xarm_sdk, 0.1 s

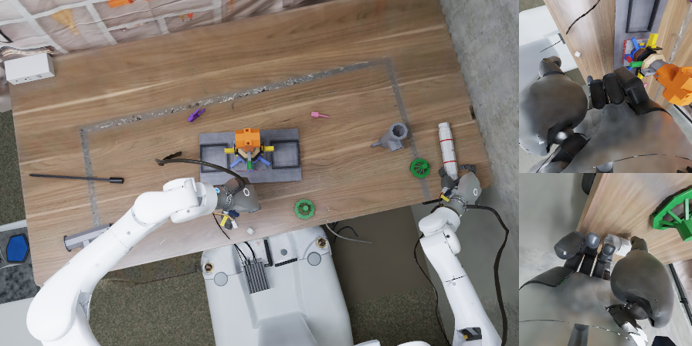R 393 -618 18, 50 -5 -87, 11 99 0, 49, tips -55 -130 241, -53 -193 240, -11 -127 172, 11 -127 167, 23 -134 139. L 379 62 197, -5 34 -94, 43 -84 -33, 61, tips -80 130 220, -80 204 221, -32 148 127, -13 151 125, 2 166 111. Camera 290 20 1384, 16 -3 -99, -21 -98 0
right.set_servo_cartesian([393.1, -617.7, 18.3, 180.0, 29.9, 173.7])
right.set_gripper_position(437)
right.move_thumb(-54.8, -129.6, 240.7)
right.move_index(-52.9, -192.8, 240.4)
right.move_middle(-10.8, -127.2, 172.5)
right.move_ring(10.7, -126.6, 166.7)
right.move_little(22.8, -133.9, 139.4)
left.set_servo_cartesian([379.4, 61.7, 196.9, -160.6, -5.9, 25.2])
left.set_gripper_position(548)
left.move_thumb(-80.2, 130.0, 220.2)
left.move_index(-80.0, 204.3, 221.5)
left.move_middle(-32.0, 147.9, 127.4)
left.move_ring(-13.1, 150.7, 125.4)
left.move_little(1.9, 165.8, 111.3)

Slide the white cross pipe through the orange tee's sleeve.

right.set_servo_cartesian([394.3, -616.8, 18.4, 180.0, 29.9, 173.9])
right.set_gripper_position(410)
left.set_gripper_position(568)
left.move_thumb(-79.9, 130.6, 220.3)
left.move_ring(-13.1, 150.7, 125.3)
